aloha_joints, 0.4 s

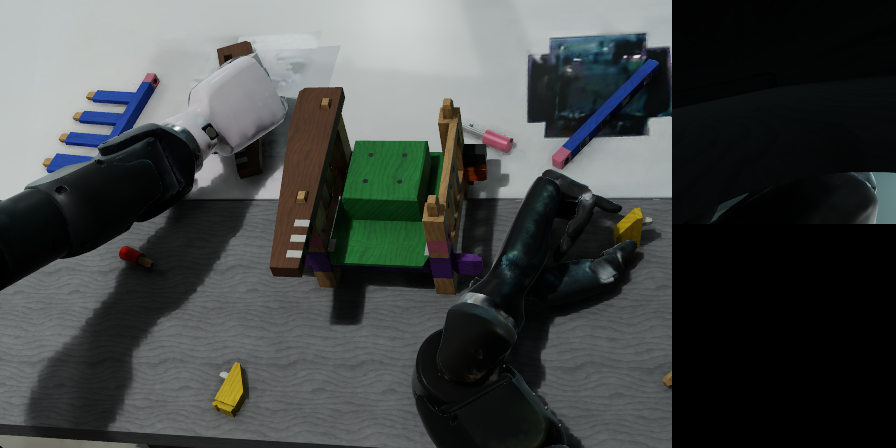R joints -27 -5 36 24 -155 21 55, 498 -223 24, 35 -90 -25, 93 30 20, 32, tips 2 87 173, 5 141 185, -7 91 119, -28 92 121, -46 95 119. L joints -62 23 -75 56 77 5 10, 661 178 13, 59 39 -70, 56 -83 0, 47, tips 14 97 165, 16 166 170, 22 103 108, 41 105 108, 58 110 105. Camera -27 -184 720, 58 25 -77, 16 -97 -19
[-1.083, 0.397, -1.313, 0.974, 1.347, 0.084, 0.172, 0.49, 0.014, 0.097, 0.165, 0.016, 0.166, 0.170, 0.022, 0.103, 0.108, 0.041, 0.105, 0.108, 0.058, 0.110, 0.105, -0.479, -0.088, 0.631, 0.413, -2.706, 0.359, 0.968, 0.33, 0.002, 0.087, 0.173, 0.005, 0.141, 0.185, -0.007, 0.091, 0.119, -0.028, 0.092, 0.121, -0.046, 0.095, 0.119]

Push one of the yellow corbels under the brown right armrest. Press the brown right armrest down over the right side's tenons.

[-1.092, 0.368, -1.311, 1.055, 1.343, 0.067, 0.224, 0.50, 0.014, 0.098, 0.165, 0.016, 0.165, 0.170, 0.022, 0.103, 0.108, 0.041, 0.105, 0.108, 0.058, 0.110, 0.105, -0.492, -0.111, 0.642, 0.421, -2.674, 0.373, 0.970, 0.28, 0.002, 0.087, 0.173, 0.005, 0.142, 0.185, -0.007, 0.091, 0.119, -0.028, 0.092, 0.121, -0.046, 0.095, 0.119]
